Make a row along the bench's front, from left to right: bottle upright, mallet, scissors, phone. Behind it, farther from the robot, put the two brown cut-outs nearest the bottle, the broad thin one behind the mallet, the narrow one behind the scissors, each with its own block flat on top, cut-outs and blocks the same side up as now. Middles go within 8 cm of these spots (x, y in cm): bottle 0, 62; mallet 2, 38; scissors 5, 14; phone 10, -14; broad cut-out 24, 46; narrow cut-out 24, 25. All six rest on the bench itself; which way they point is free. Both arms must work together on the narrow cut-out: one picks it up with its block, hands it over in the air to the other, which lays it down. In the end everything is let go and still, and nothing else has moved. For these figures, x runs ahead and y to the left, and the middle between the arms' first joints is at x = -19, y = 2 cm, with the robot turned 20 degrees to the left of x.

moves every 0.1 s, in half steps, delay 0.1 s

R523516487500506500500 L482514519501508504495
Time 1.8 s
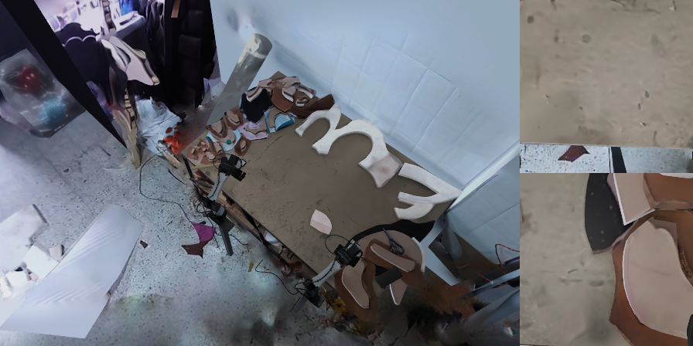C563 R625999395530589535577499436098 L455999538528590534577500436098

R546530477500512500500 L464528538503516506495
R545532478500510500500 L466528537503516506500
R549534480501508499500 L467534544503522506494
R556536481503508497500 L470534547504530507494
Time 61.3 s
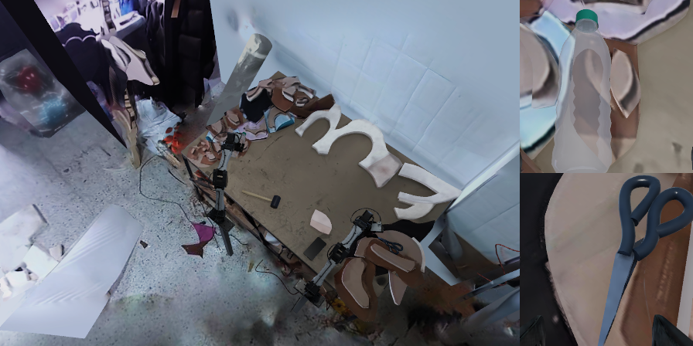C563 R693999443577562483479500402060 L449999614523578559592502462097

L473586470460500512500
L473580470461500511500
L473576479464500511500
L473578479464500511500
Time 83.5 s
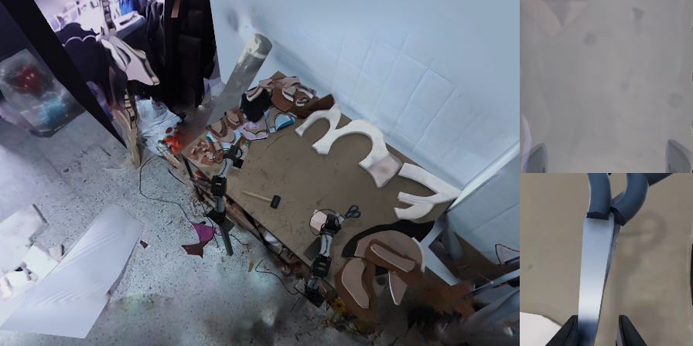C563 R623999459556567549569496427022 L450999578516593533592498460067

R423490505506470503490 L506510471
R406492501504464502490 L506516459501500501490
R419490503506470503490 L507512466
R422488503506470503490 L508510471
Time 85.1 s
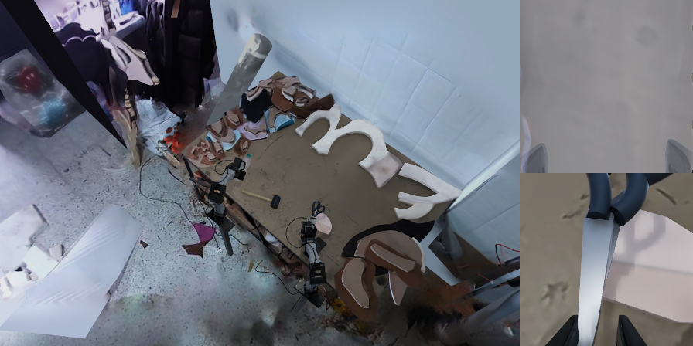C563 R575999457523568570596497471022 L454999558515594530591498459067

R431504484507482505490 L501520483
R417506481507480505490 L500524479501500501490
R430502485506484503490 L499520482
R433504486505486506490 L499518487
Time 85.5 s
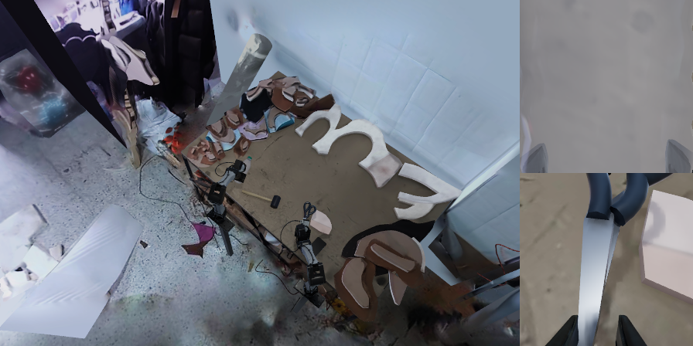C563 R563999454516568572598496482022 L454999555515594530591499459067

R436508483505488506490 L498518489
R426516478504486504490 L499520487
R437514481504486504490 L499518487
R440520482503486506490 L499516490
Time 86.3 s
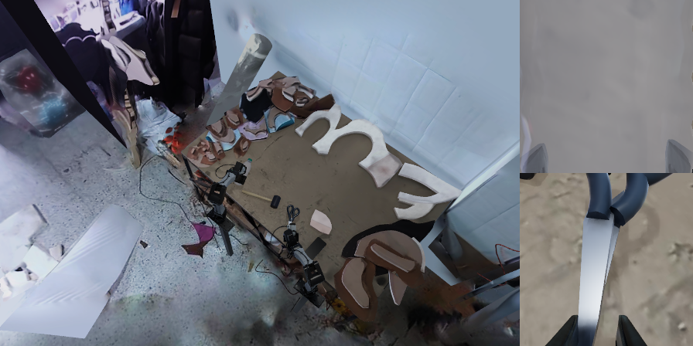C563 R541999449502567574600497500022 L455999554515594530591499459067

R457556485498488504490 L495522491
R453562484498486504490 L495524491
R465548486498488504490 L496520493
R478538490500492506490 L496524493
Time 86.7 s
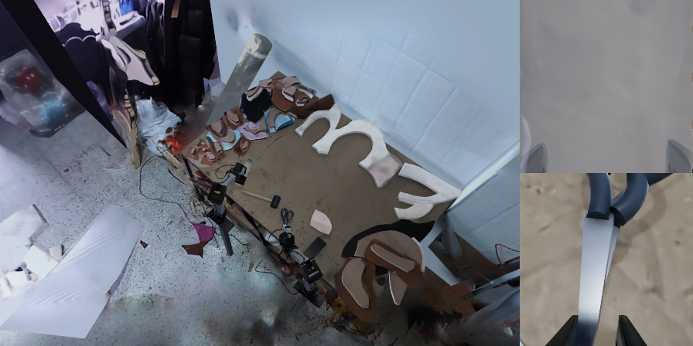C563 R534999446497568573600496507022 L454999553515594531591499459067

R487534498501496507490 L495526491497500503490
R489540497500496506490 L495530488
R490540492497496503490 L495530488494500503490
R490534492497496506490 L495530488494500503490
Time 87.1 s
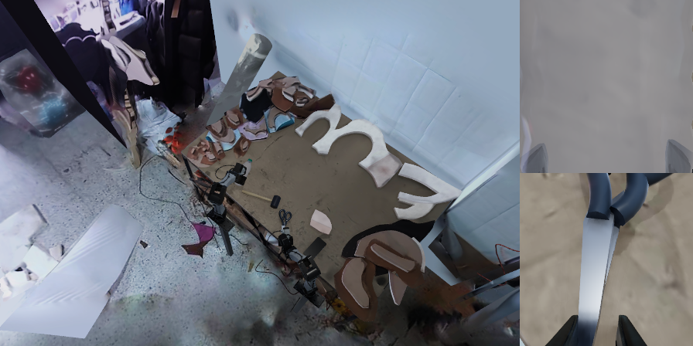C563 R533999446496568573600497508022 L455999554515594532591499459067

R492526494498496504490 L495530488494500503490
R495526494498496504490 L494530487496500504490
R495530491497496506490 L494530487494500503490
R495532491496496504490 L494530487494500503490
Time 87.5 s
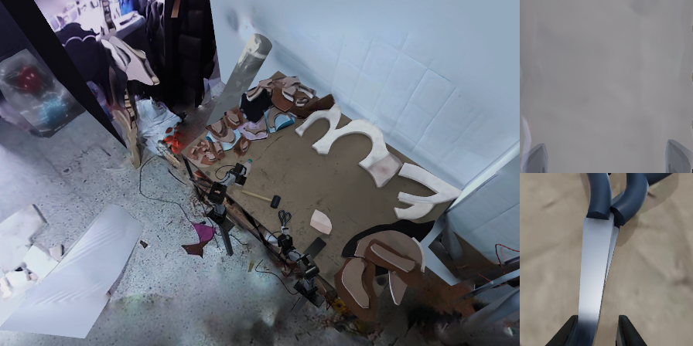C563 R532999447496568573600497509022 L455999554515594532591499459067

R495532491496496504490 L494530487494500503490
R496526493496496504490 L494528487496500504490
R496518490497496506490 L494526487496500504490
R496516490496496504490 L495524488494500503490
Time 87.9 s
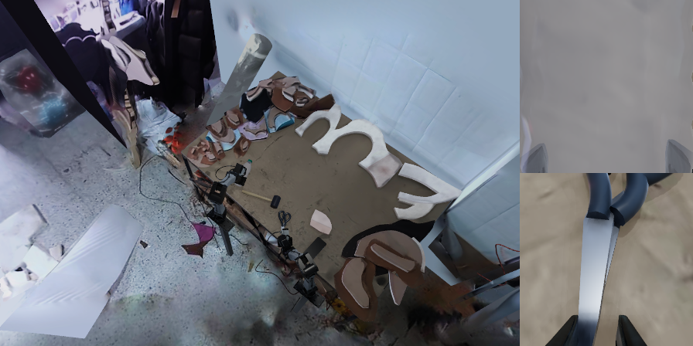C563 R532999447496568573600497509022 L455999554515594531591499459067

R498516489496496504490 L495524488494500503490
R499514490496496504490 L494524487494500503490
R499514490496496504490 L495522488496500504490
R498514489496498504490 L495522488496500504490
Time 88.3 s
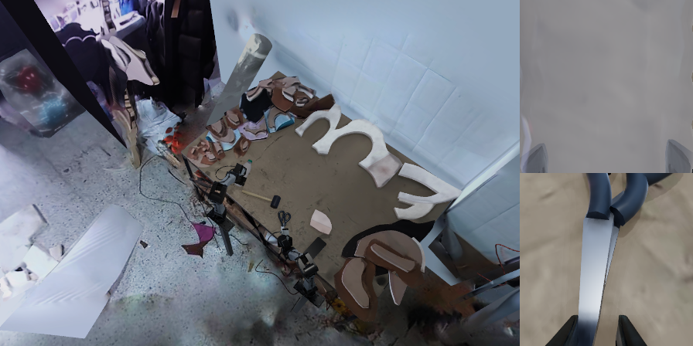C563 R532999447495567574600497509022 L455999554515594531591499459067

R498514489494498503490 L494522487496500504490
R499516490494498503490 L494522487494500503490
R499514490494498503490 L494522487494502503490
R499514490494498503490 L494522487494502503490
R499514490494498503490 L494522487494502503490
R499514490494498503490 L494522487496500504490
R499514490494498503490 L494522487496500504490
R499514490 L495520488494500503490
R500514492 L496514493
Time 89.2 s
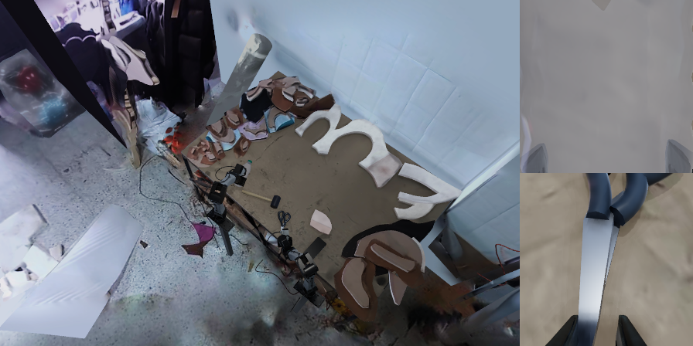C563 R532999447494568573600498509022 L454999553515594531591499459067

R502514490 L496514493
R502512490 L496512493
R502512490 L496512493
R502512490 L497512494
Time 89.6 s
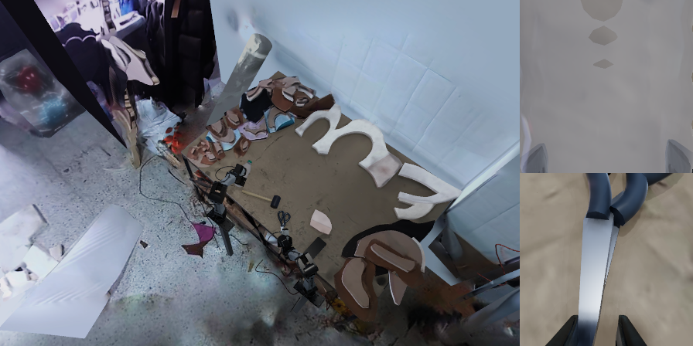C563 R531999447494567574600499509022 L454999553515594530591499459067

R503512492 L497512494
R503512492 L497512494
R503512492 L497512494
R502512490 L497510494
R502512490 L497510494
R502512490 L497508494
R503512492 L497506494
R503512492 L497506494
R503512492 L497506494
R502512490 L497506494
R502512490 L497506494
R503512492 L497506494
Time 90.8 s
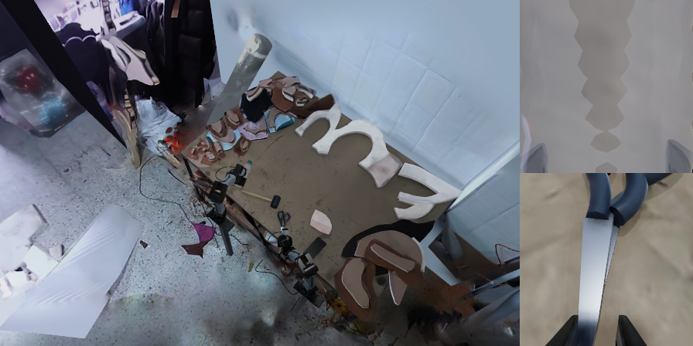C563 R531999447493567574600499510022 L454999553514594530591499459067

R503512492 L497504494
R503512492 L499504496
R502512490 L499504496
R503512492 L499502496
R503512492 L499502496
R503512492 L499502496
R503512492 L499502496
R503512492 L499502496
R503512492 L499502496
R503512492496498498524 L499502496499502501532
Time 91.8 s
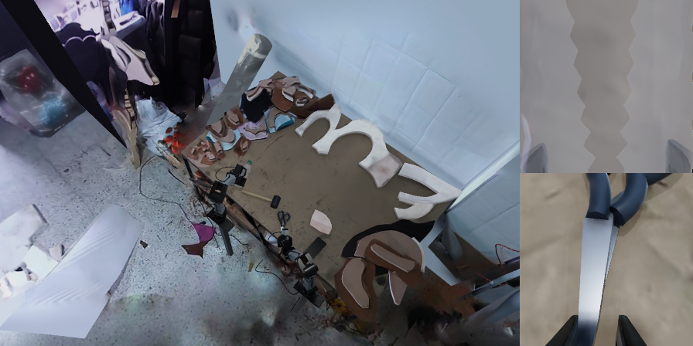C563 R531999447493567574600500510022 L454999553515594530591499459067

R503512492496498498524 L499502496499502501532
R503512492496498498517 L499502496499500501521
R503512492 L499502496
R503512492496498496500 L499502496
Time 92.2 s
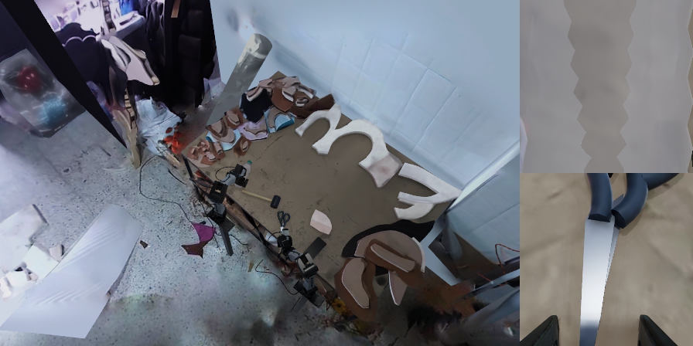C563 R531999447492567574600500510044 L454999553515594530591499459097

R503512492496498496500 L499502496
R500482500496500496500 L501500501493500504500
R498454507494500497500 L504498507487502506500
R497444508494500497500 L505494512487500506500
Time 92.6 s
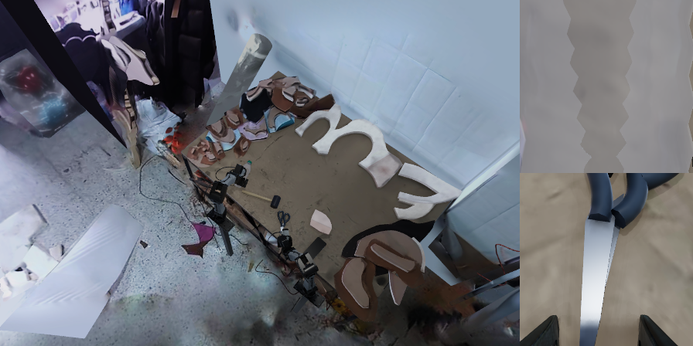C563 R531999446493568573599500510044 L454999552514595528591499459097

R496418517499498499500 L508486517487500506500
R497400524 L505486514487500506500
R500388527501496499500 L506488513484500509500
R503412521 L503492506487500506500
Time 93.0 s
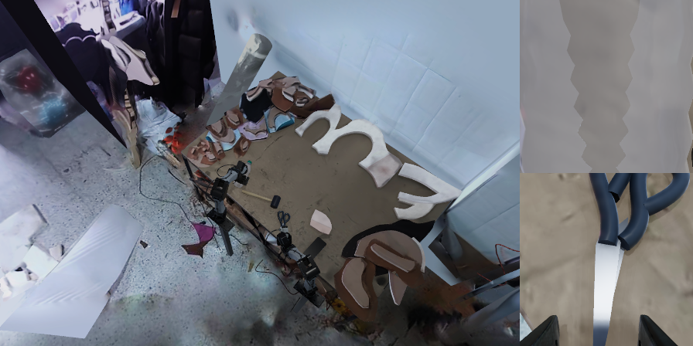C563 R529999448492570571599500511044 L455999555511597522591499459097

R525422518500490497511 L501492504487500506500
R545432513497482494511 L501492504485500508500
R559422520497478494506 L505490512484500509500
R561408526501470499513 L505490514483500508500
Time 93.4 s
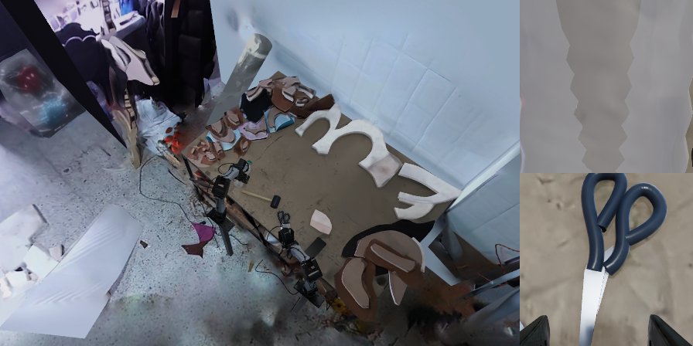C563 R534999451490572569599500514055 L456999557508598516591499459097

R557410524501464499513 L504490510483500508500
R560420516500460497507 L501492507481500509500
R535442506500466497500 L499494501485500508500
R532442503500464497512 L499496501484500509500
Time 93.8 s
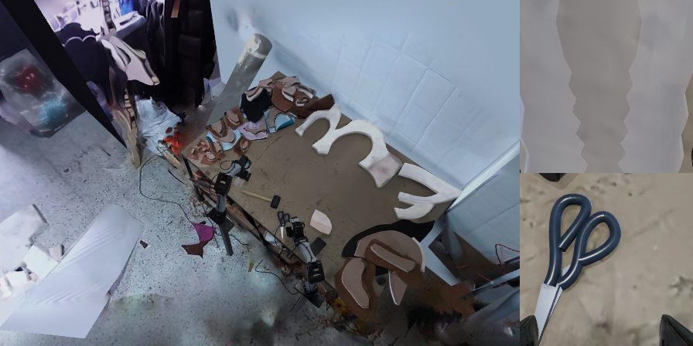C563 R547999456484573567597500524068 L458999561506599511591499459097

R539436505501462499512 L499498501483500508500
R552424512503458497507 L501498507481500509500
R542438510504468499500 L500498503485500508500
R536452507500464497512 L497498500483500508500
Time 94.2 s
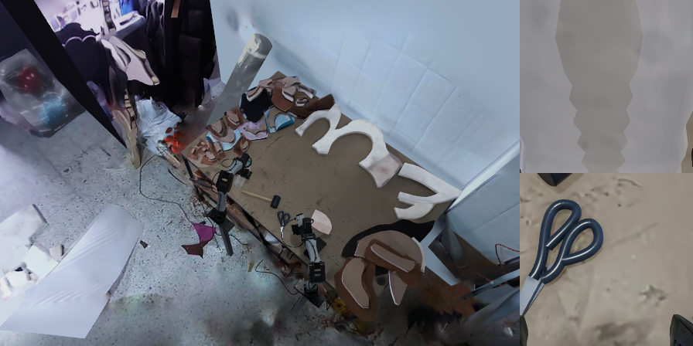C563 R557999459476573564593500536079 L459999563503600505591499459097

R538464503494462497512 L497496500483500508500
R549456509493458498507 L501498507481500509500
R541458503496468498500 L499498501485500508500
R525464504497466500507 L496500498483500508500
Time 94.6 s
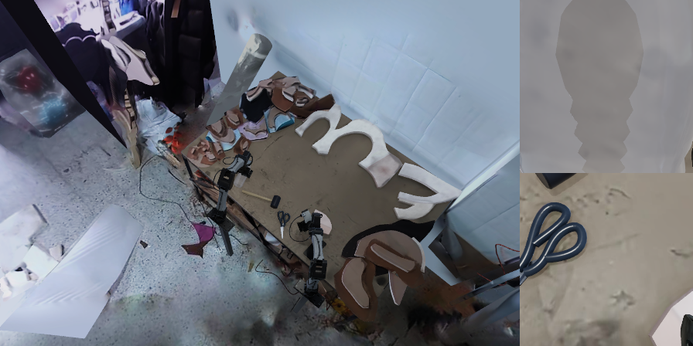C563 R566999463468574559588499548091 L460999565501600499591499459097

R513474502494464500507 L495498494483500508500
R511472512496464501500 L499498501483500508500
R514474509497468500500 L496498498484500506500
R509478498497476500500 L495498494487500506500
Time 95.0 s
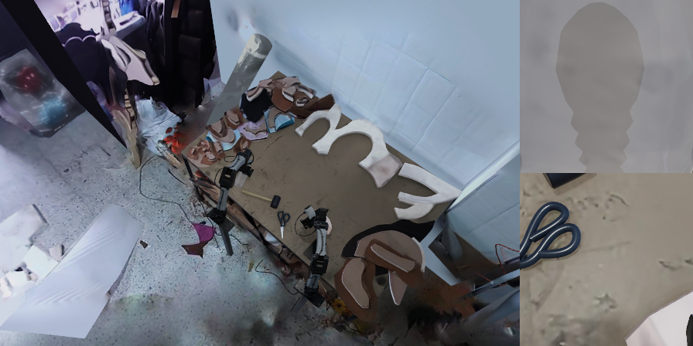C563 R570999466461575553580499560098 L461999567498600494591499460097

R496482496499478501500 L492498491487500506500
R489484499497480503500 L493498493487500506500
R490484507500482503500 L494498497487500506500
R492484510500484503500 L494498497487500506500
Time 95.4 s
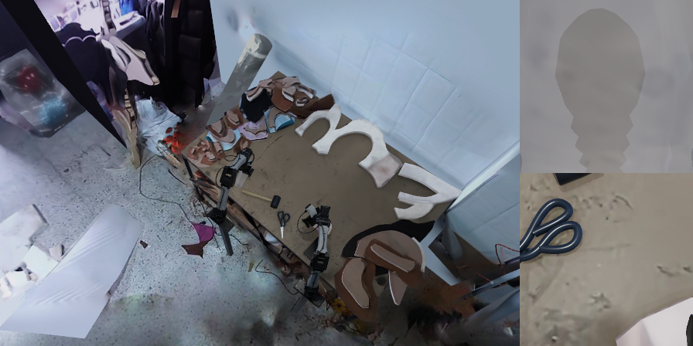C563 R571999468457576549575499567098 L461999568497599491591499460097

R493486507500486503500 L495498494487500506500
R494484508500486503500 L495498494487500506500
R494484503500488503500 L493498493488500505500
R494486497500490503500 L492496491488500505500
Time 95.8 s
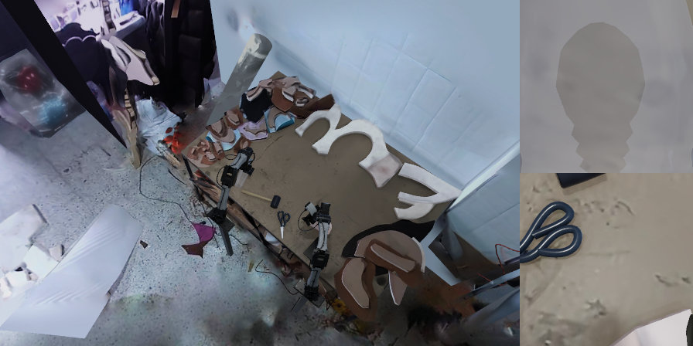C563 R571999471455576546571499571098 L462999569495599488591499460097

R495486491498494504500 L492496488490500504500
R496486493500494503500 L492496488493500504500
R497484494 L493496490493500504500
R497486494 L492498491493500504500
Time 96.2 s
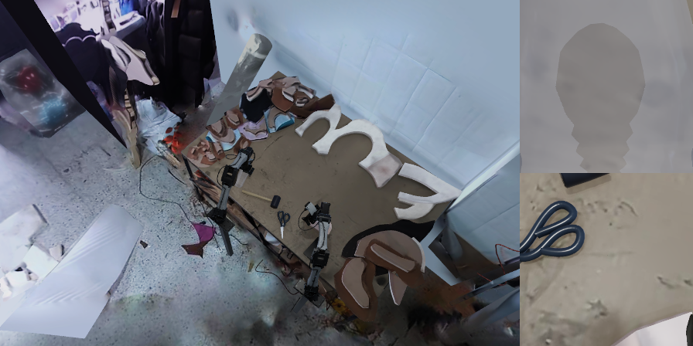C563 R571999471454576545569500572098 L462999569495599487591499460097

R497486494 L492498491493500504500
R496486496 L492498491494500503500
R497486497 L492498491494500503500
R496486496 L493496493494500503500
R496486496 L493498493494500503500
R497486497 L492498491494500503500
R497486497 L492498491494500503500
R497486497 L492498491494500503500
R497486497 L493498493494500503493
R496486496 L492498491494500503493
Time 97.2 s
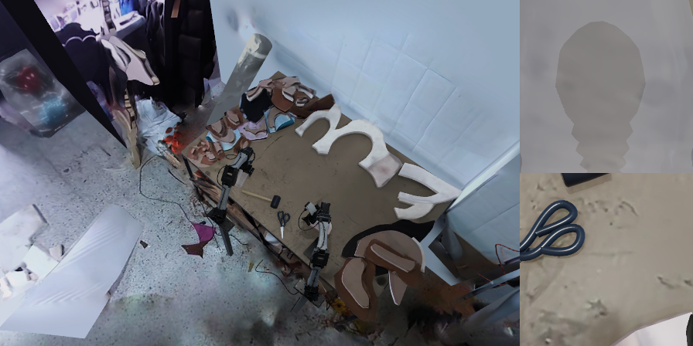C563 R571999471454577545569500572098 L462999569495599486591499460096

R499488496 L495498491494500503486
R499492496 L495498491494502503486
R499492496 L493498493494500503486
R499492499 L495498494494500503486
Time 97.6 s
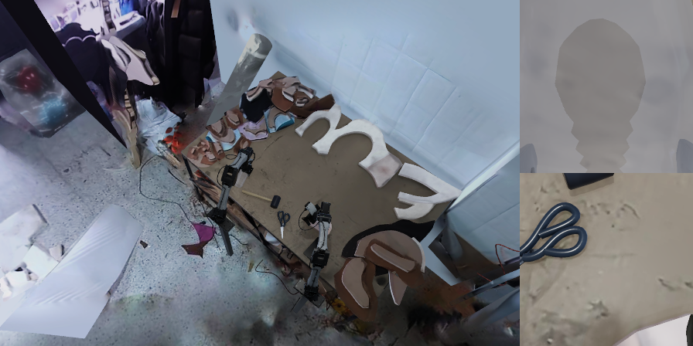C563 R571999471453576544568500573098 L461999569495599486591499460078

R499494499 L495498494494500503486
R499494499 L495498494494500503486
R499494499 L495498494496500501486
R499494499 L495498494496500501486
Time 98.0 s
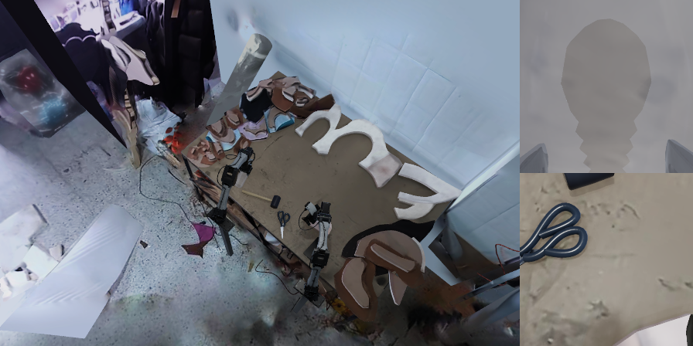C563 R570999471453576544568500573098 L461999568494599485591499459067

R499494499 L497498494496500501493
R499494499 L497498494496500501493
R499496499 L497498494496500501493
R499496499 L495498494
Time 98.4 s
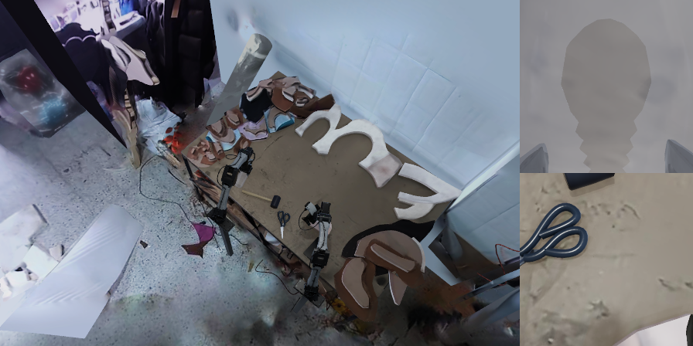C563 R570999471452576544568500573098 L461999568494599485591499459067

L495468494504500499490
L497438494512500495490
L497410494523502490490
L499384496536500483490
L501382501546500480490
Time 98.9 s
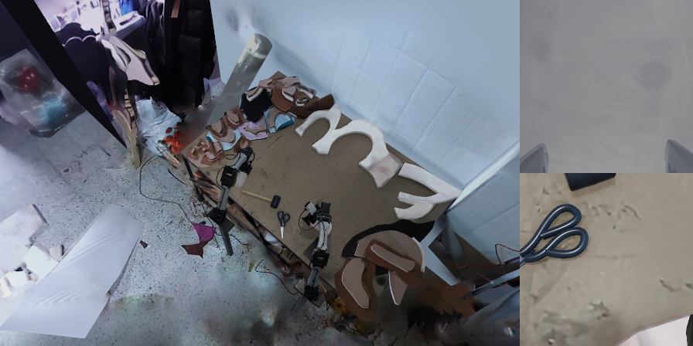C563 R570999471452576544568500573098 L461999567496599489591499459067

L505394509552500477490
L508414515551500478490
L509428519551500478490
L513430523552502477490
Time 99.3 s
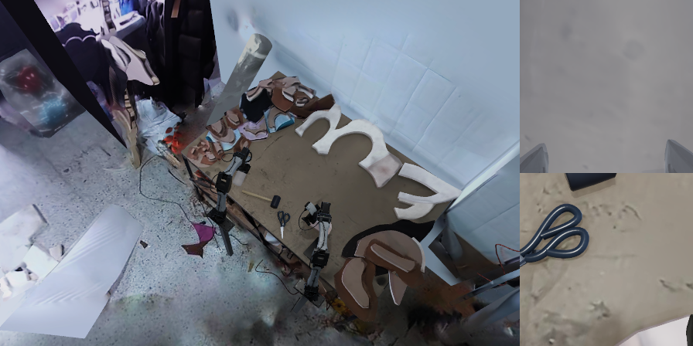C563 R570999470452576544568500573098 L460999565505599509591499459067

L514428525555502474490
L517424528558502474490
L518422529559502473490
L520424531561502472490
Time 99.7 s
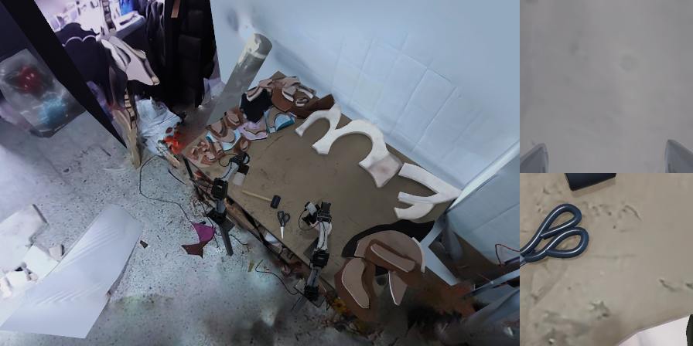C563 R570999470452576544568500573098 L460999564514595528591499459067

L521424532561502472490
L521426532561502472490
L524422535564502472490
L524424535565502470490
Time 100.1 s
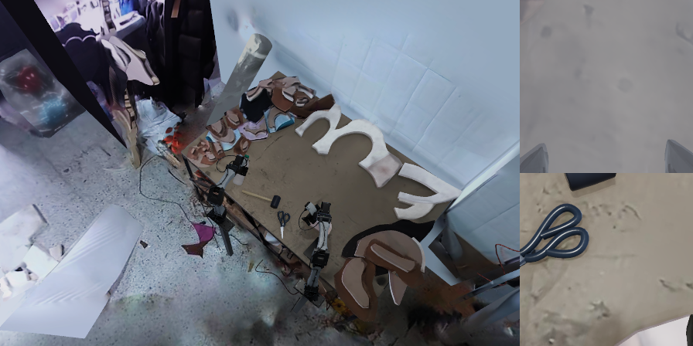C563 R570999470452576544568500573098 L460999564522586547591499459067

L524424535565502470490
L522424536565502470490
L522424536567500469490
L521424535567500469490
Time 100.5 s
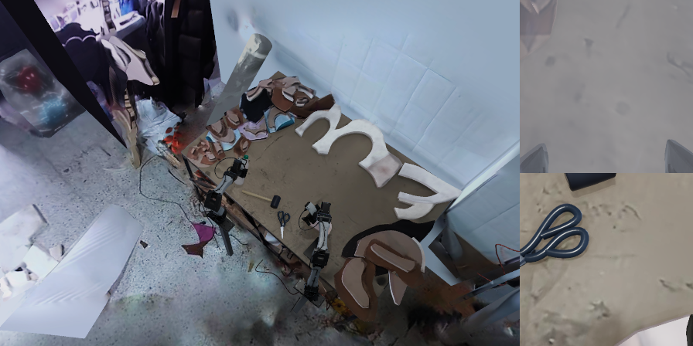C563 R570999470452576544568500573098 L460999564530573562591499458067

L523424534567500469490
L520422533567500469490
L520422533568500468490
L517420531568500468490
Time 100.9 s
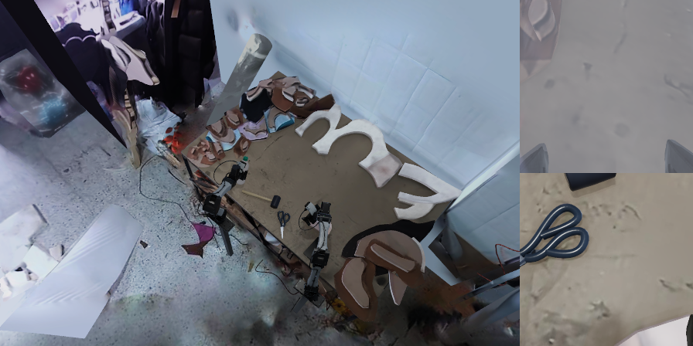C563 R570999470452576544568500573098 L461999565536556574590499457067

L518416529570500466490
L517412528570500466490
L517412528568500468490
L514414525556500473490
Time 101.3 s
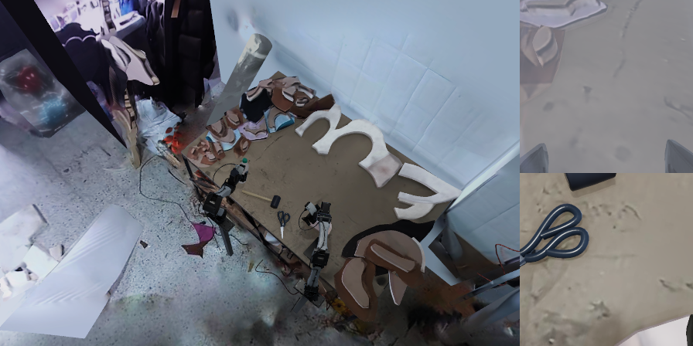C563 R570999470452576544568500573098 L462999565540541582590499457067

L512410522545500478490
L511406517539500481490
L509416513533500483490
L507428510529500487490
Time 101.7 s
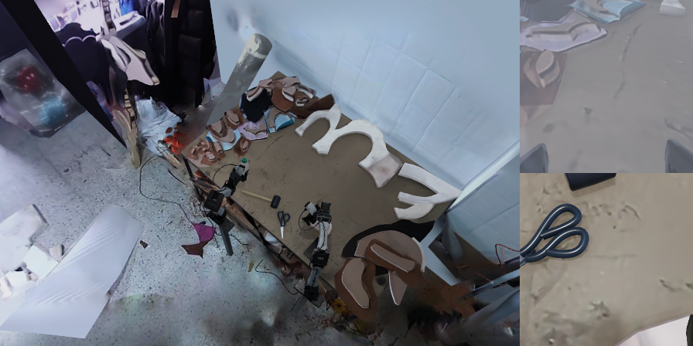C563 R570999470452576544568500573098 L463999567542530586590499457067

L505434509525500488490
L504438507523500490490
L505440506523500490490
L505440506523500490490
L505440506522500488490
L504440507522500488490
L504440507522500488490
L504440507523500490490
L504440507523500490490
L504440507523500490490
L504440507522500488490
L500500500500500500490
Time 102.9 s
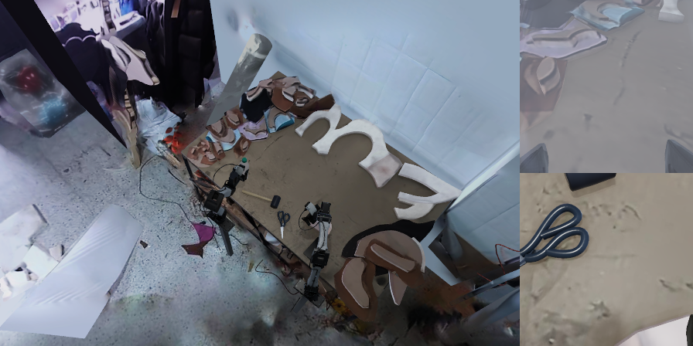C563 R570999470452576544568500573098 L463999567542528586590499456067

L500500500
hold
L501488501
L503480506507500496490
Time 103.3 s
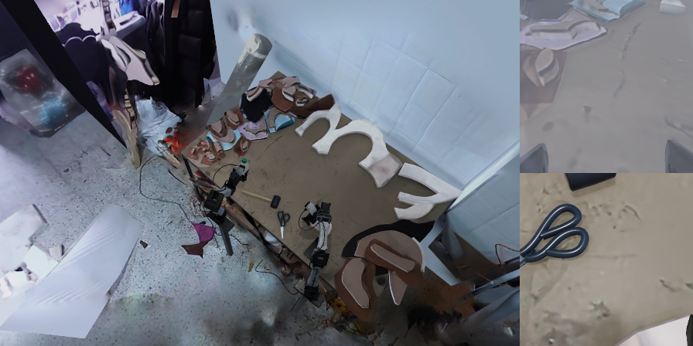C563 R570999470452576544568500573098 L463999567541532585590499457067

L503476506510500496490
L504474507512500495490
L504474507512500495490
L502470509516500494490
L502466509520500490490
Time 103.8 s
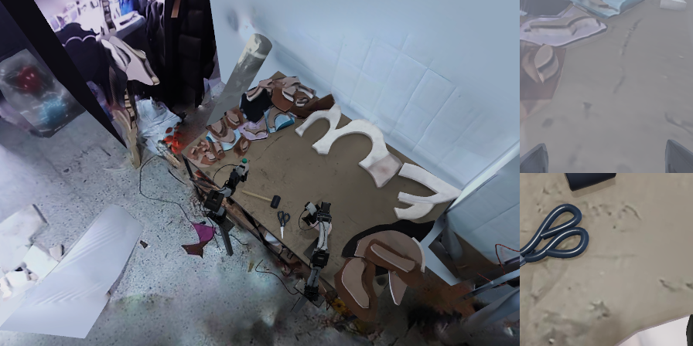C563 R570999470452576544568500573098 L463999567541533585590499457067

L502462511526500487490
L502456511530498486490
L504448513535498485490
L502440514538498482490
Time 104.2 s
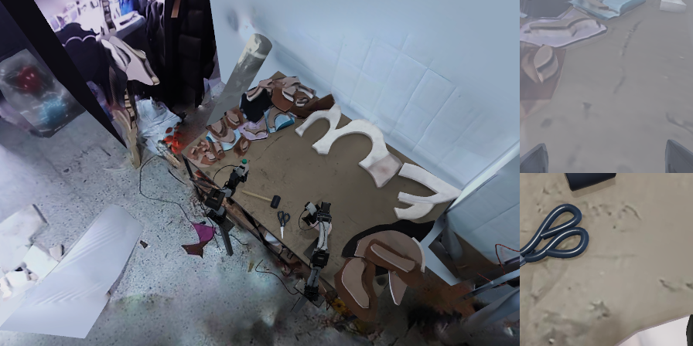C563 R570999470452576544568500573098 L463999567542529586590499457067

L502444514536498483490
L501452513535498485490
L501458510529498487490
L500462508525498488490
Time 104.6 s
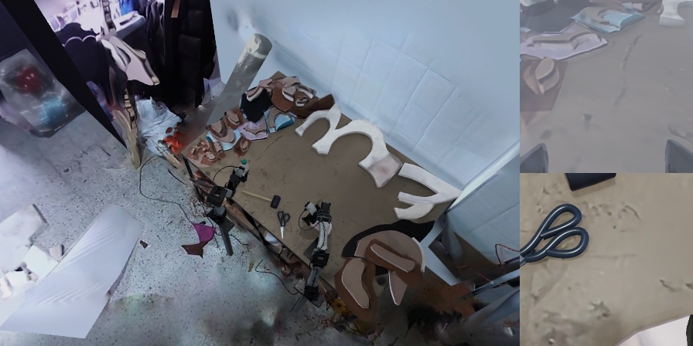C563 R570999470452576544568500573098 L463999568542522588590499457067

L498460507523498490490
L498466507520500490490
L497472506519500491490
L498472504517500492490
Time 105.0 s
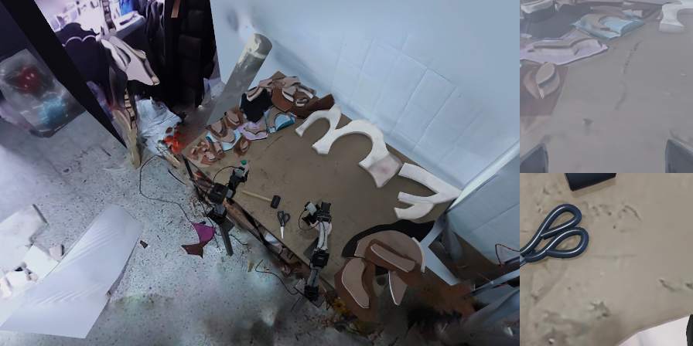C563 R570999470452576544568500573098 L463999568543518589590499457067

L499472501516500494490
L499472501513500494490
L499472501513500494490
L499472501512500495490
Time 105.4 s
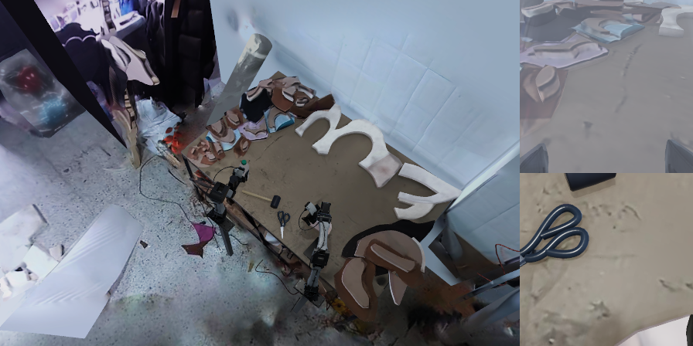C563 R570999470452576544568500573098 L464999569543516589590499457067

L499472501512500495490
L499472501512500495490
L499472501512500495490
L499472501512500495490
L499472501512500495490
L499472501512500495490
L499472501512500495490
L499474501512500495490
L499480501510500496490
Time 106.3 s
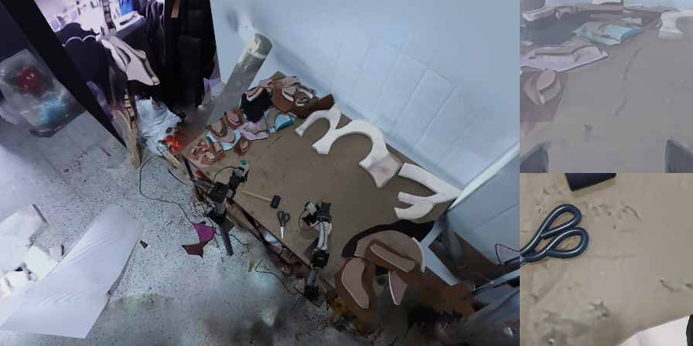C563 R570999470452576544568500573098 L464999569543514589590499457067

L499486501506500497490
L499494501
hold
hold
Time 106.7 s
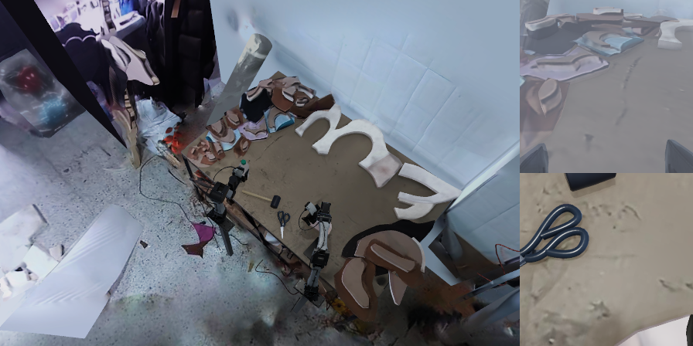C563 R570999470452576544568500573098 L463999569543511590590499457067

L501500501500500500532
L500500500500500500532
L500500500500500500522
L500508500
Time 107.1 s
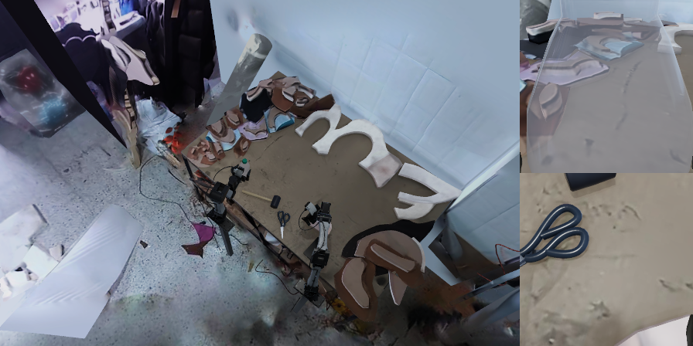C563 R570999470452576544568500573098 L463999569543509590590499457097

L500512500
L500514500494500503500
L492492485488500505500
L486470470484500509500
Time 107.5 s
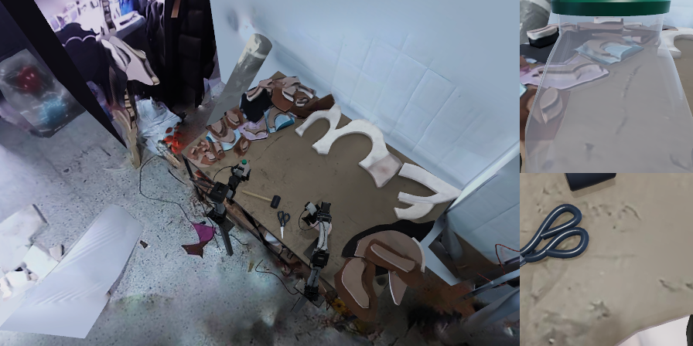C563 R570999470452576544568500573098 L463999569543507590590499457097

L478448455480500510500
L477458451472500514500
L479484459458500519500
L482494465451500523500
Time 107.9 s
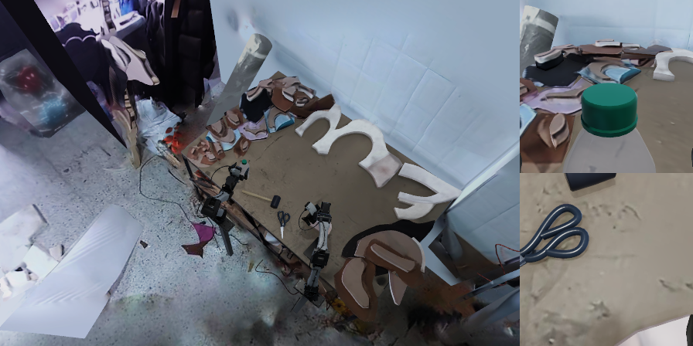C563 R570999470452576544568500573098 L460999562543502590590499457097

L484486471448500526500
L486476472448500526500
L487468477448498526500
L485464478449498525500
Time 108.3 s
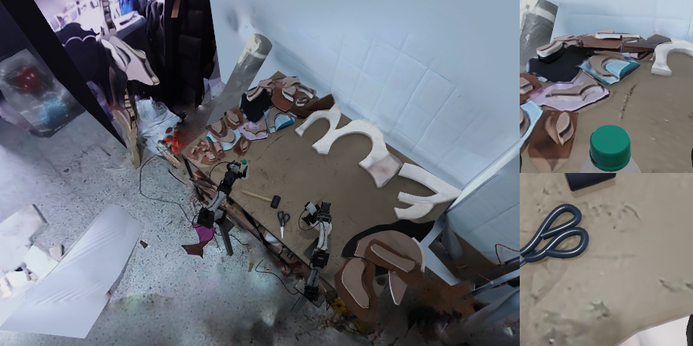C563 R570999470452576544568500573098 L459999559543514589590499457097

L472470496444494524500
L458478516439488525500
L444514537439484523500
L443548541440484520500
